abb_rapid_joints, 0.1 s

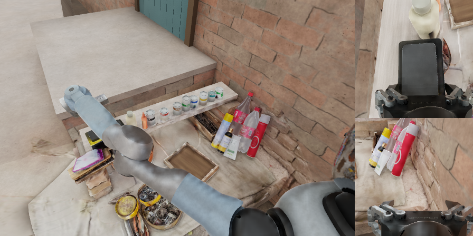R joints -110 78 72 136 17 -33 -39, 303 -334 232, 79 21 -58, 26 -97 0, 104. L joints 135 38 -81 -16 -43 -10 79, 575 678 327, 27 -10 -96, -85 -50 -19, 90. Camera -143 393 1099, 72 -7 -69, -8 -100 1
T_ROB_R: MoveAbsJ [-110.0,77.6,72.2,135.7,17.3,-33.4,-39.2], vmax, fine, tool0;
T_ROB_R: g_MoveTo 103.6;
T_ROB_L: MoveAbsJ [135.4,38.4,-81.3,-16.2,-43.3,-9.8,78.7], vmax, fine, tool0;
T_ROB_L: g_MoveTo 90.4;

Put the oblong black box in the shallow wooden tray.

T_ROB_L: MoveAbsJ [126.7,34.0,-79.5,-25.0,-39.8,-6.6,79.1], vmax, fine, tool0;
T_ROB_L: g_MoveTo 77.6;
